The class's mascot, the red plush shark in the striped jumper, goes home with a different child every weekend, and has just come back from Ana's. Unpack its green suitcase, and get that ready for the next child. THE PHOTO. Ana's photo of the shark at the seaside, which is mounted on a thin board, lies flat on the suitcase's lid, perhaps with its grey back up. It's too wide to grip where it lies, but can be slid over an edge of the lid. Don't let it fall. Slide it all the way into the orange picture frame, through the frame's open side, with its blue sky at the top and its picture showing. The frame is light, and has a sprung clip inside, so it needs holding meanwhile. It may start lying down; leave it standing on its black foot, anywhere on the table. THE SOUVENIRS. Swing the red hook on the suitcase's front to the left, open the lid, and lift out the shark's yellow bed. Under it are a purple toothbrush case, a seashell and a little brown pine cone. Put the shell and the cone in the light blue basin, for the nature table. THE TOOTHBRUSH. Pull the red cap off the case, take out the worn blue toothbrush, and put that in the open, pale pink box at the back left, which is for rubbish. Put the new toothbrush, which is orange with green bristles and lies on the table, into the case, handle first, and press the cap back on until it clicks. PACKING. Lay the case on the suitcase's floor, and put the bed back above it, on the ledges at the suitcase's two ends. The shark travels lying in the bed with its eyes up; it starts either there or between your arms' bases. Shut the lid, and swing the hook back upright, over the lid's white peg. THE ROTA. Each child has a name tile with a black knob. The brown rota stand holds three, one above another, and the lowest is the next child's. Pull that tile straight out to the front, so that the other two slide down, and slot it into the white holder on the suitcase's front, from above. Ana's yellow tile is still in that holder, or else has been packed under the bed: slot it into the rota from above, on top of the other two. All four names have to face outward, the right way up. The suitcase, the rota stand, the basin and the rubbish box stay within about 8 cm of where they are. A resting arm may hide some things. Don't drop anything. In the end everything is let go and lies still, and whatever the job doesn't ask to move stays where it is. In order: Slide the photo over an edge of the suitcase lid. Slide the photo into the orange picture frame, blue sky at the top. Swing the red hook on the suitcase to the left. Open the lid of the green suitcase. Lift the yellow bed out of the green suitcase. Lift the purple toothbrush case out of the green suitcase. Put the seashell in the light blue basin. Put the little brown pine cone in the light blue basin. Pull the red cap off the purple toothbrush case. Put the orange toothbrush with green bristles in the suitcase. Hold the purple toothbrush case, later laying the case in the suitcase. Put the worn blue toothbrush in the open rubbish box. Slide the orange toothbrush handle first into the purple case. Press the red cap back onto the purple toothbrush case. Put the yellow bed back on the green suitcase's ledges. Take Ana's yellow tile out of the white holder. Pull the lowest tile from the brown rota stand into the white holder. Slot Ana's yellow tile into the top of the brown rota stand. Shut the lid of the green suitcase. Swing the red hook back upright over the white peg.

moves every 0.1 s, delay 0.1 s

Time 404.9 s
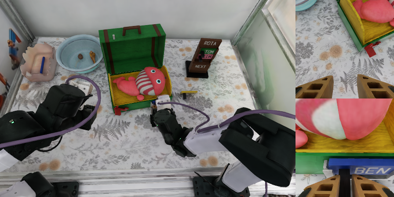C561 R520666332479548585597500523012 L459633312514577562598500478027

R501503500
R501502500
hold
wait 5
R501501500500500501518
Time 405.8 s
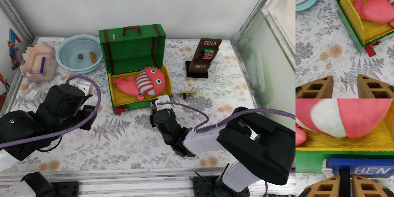C561 R520667332480548585597500523012 L459633312514577562598500478027

R501501500500500501518
R500498501501500502510
R496489504503500504500
R494487505503500505500
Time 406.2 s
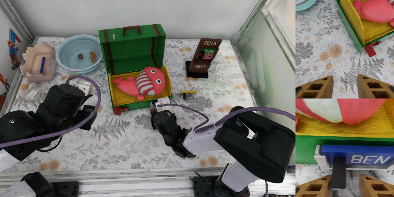C561 R522670330482552584597496523029 L459633312514577562598500478027

R494487505503500505500
R494488505503500505500
R494488505503499505500
R495488503502500504500
R497488502502500504500
R502491487498500501500
R508497472494499498500
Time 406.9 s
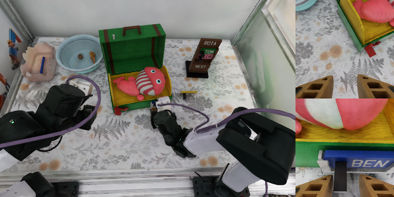C561 R522668331481550585597498523029 L459633312514577562598500478027

R511503471493500496500
R519509468489497494500
R527512469487494492500
R537513481485496492500
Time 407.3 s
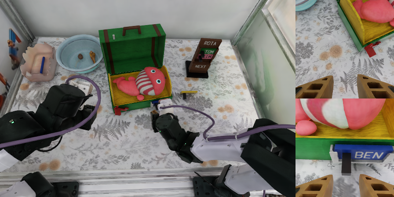C561 R522664324477552582596501527029 L459633312514577562598500478027

R542516496485499492500
R545523506483502491500
R543525508482502491500
R538520510483501493500
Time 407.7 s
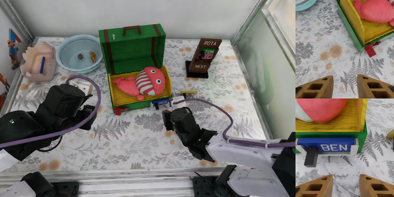C561 R536664326482561578598501522029 L459633312514577562598500478027

R533512515485502496500
R519506512489500497500
R514505513491500498500
R512507511492501498500
